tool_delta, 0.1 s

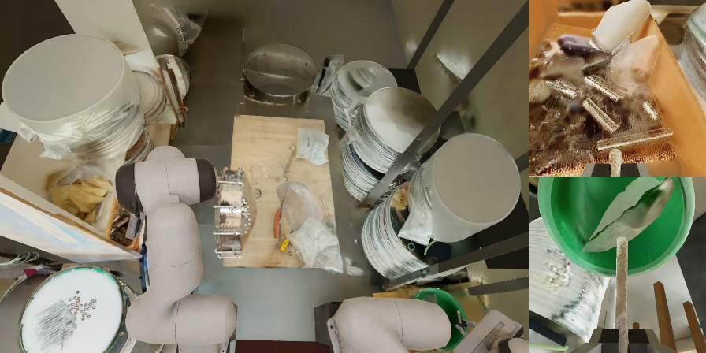R 645 1096 2, -37 73 57, -79 7 -61, 6. L -494 1119 384, -56 83 7, 9 -3 100, 5. Camera 1205, 0 90 44, 100 0 0

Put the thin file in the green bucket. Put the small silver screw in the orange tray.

R546473534509491516495 L510489523506504492496
